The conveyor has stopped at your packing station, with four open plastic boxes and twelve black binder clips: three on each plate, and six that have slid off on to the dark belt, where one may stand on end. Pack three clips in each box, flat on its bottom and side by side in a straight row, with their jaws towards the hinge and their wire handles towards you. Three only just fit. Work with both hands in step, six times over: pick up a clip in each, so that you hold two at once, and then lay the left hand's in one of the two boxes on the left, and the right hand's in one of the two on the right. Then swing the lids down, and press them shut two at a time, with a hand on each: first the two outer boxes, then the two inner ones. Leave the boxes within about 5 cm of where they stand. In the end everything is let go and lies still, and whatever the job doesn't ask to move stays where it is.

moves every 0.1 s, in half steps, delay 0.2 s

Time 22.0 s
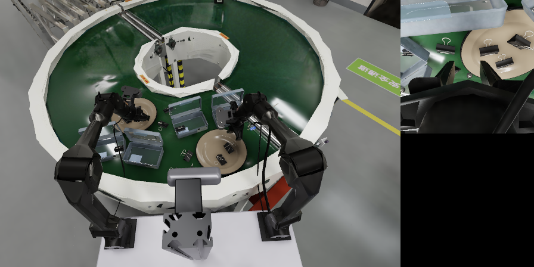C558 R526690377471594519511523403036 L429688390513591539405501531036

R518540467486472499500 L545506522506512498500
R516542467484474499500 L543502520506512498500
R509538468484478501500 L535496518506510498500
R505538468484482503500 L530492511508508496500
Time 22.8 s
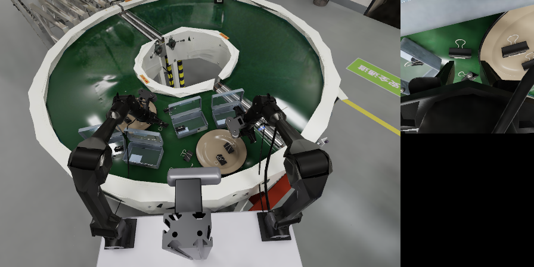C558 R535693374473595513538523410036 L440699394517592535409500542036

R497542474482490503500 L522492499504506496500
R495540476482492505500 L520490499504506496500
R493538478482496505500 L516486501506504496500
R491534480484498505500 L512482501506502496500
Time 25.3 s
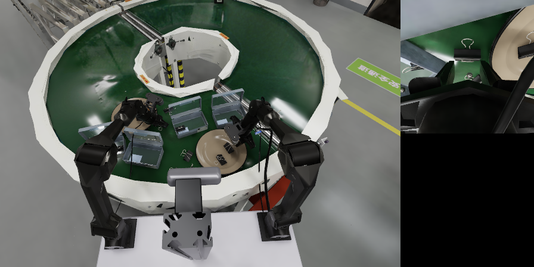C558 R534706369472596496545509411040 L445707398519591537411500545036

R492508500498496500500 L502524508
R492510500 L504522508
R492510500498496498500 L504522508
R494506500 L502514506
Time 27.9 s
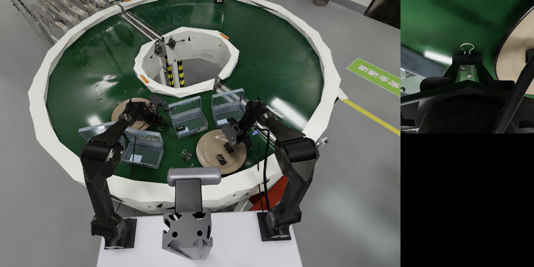C558 R532709369473596494546507411020 L447712400519591537411500546019

R487462517504540502490 L499416476
R485466523504544502490 L501410470500494502490
R489476522504534502490 L501432474
R489476526506534502490 L499434472500494500490
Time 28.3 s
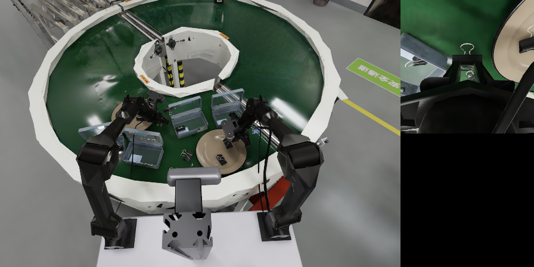C558 R531702371472596501531510405020 L447702398518591537411500545019

R489474528506536502490 L496430466500494500490
R491476530508534502490 L495436468
R490472534508536504490 L496430466504494500490
R488470536510538504490 L496426462506492500490
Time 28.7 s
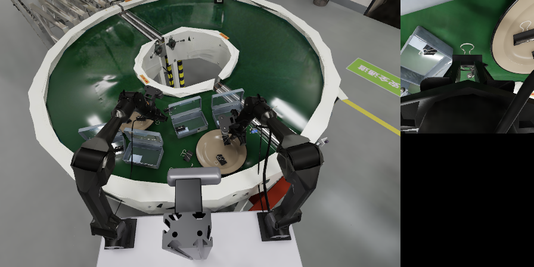C558 R529699373474596506513510401020 L447691394517591537409500542019

R490472534510536504490 L496438466506492502490
R490472538510536504490 L492440460506492500490
R490472542510538504490 L490440455508492500490
R490474542510534504490 L490450459506494500490
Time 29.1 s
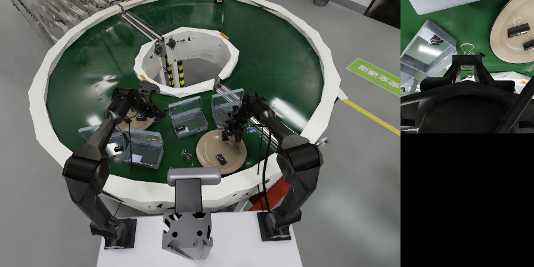C558 R528696376475596512495511401020 L447679389516589542408498539019

R490478544508538504490 L488458449506492500490
R490482548508540506490 L487466437506490500490
R492486544508534506490 L489476443504492500490
R492488546508534506490 L487490439502492500490
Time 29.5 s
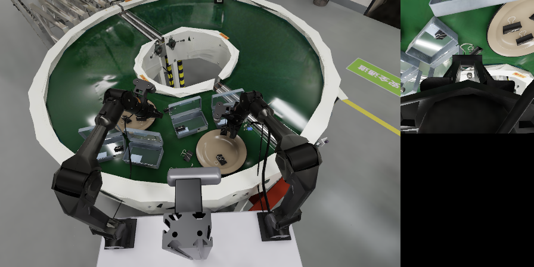C558 R526692380477596518476512404020 L446669382515587547407497536019

R492488550508538506490 L485506431500490502490
R492488548510534504490 L485514439498490502490
R492488550510536506490 L485516441498492502490
R494488552510538506490 L483518437496492502490
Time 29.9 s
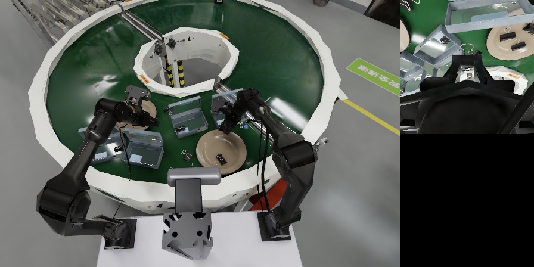C558 R525692385480595521458511410020 L444665369514586549405497532019

R494486550510534506490 L486518445496494504490
R496486550512534507490 L487524441496492504490
R496486552512536507490 L483532435496492504490
R496486548512532507490 L483534443496492504490
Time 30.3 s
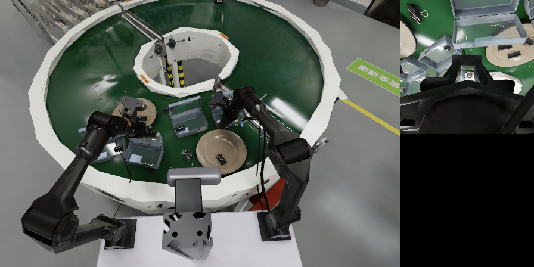C558 R525692389483595525441510420020 L443665358513586550404499528019

R498484548512536507490 L486556457498492502490
R500482548512538507490 L489578469500492502490
R500480544512532505490 L493574484500494502490
R504482540514534507490 L498578504502494502490
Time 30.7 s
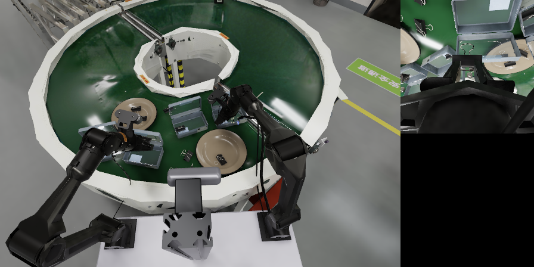C558 R524692393485595528427509432020 L441669347513585551403500525019

R504482540514536507490 L501586518506496502490
R504480540514532507490 L503582522506496502490
R502484544516530507490 L503576526506498502490
R502490542518528505490 L503566530504498502490
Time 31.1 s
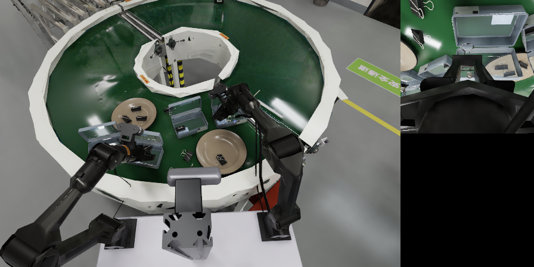C558 R524693396489595530415507447020 L440680344512584553402501521019

R502492542518526505490 L503564530504498504490
R500490542520520505490 L501560528
R500492540518516505490 L499556524
R498494538518512503490 L501550522500502506490
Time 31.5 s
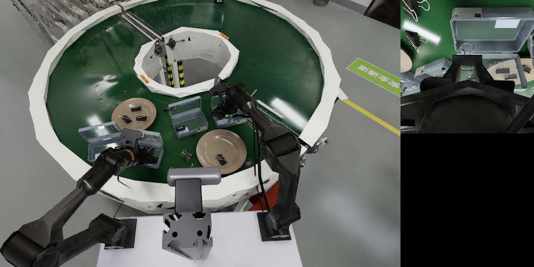C558 R525695399493594533407506463020 L441688347513581557402502519019

R498496534518510503490 L501544518
R498494534518508503490 L499542518500500504490
R498494534518508503490 L497540518
R498494534518508503490 L497542516
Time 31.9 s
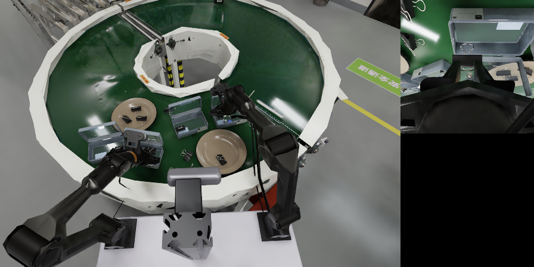C558 R524697401494594534405506469020 L441692349513580558402502519019

R498494534518508503490 L497542516498502506490
R501488530516504501490 L497536514496502506490
R501482528516502501490 L498530510496502506490
R501478526516500501490 L496526508496502506490
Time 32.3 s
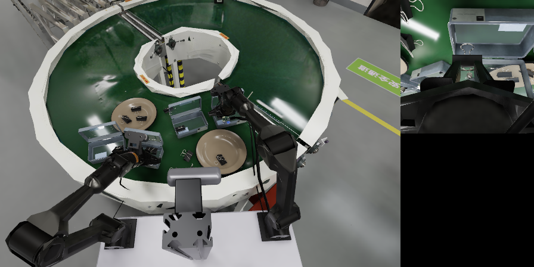C558 R524700402495593536404505474019 L442694350513580559402502519019

R501476526516498501490 L498524508496502506490
R501476526516498499490 L498524508496502506490
R501476526516498499490 L498524506496502506490
R499478522514498501490 L498520506498502506490
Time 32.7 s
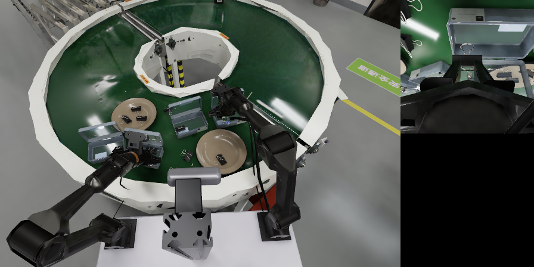C558 R524700403495593536403505474019 L442696350513580558402502519019

R499482514510500500490 L496512504
R500486508506500502490 L498506502
R500490504
R500494502
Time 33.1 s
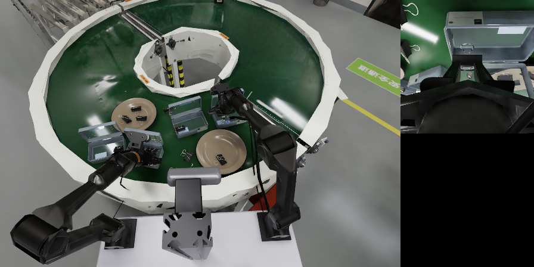C558 R524698405495591541404507474019 L441698351512581558402500520019

hold
hold
hold
R496512500496498502490 L500506500494500502490
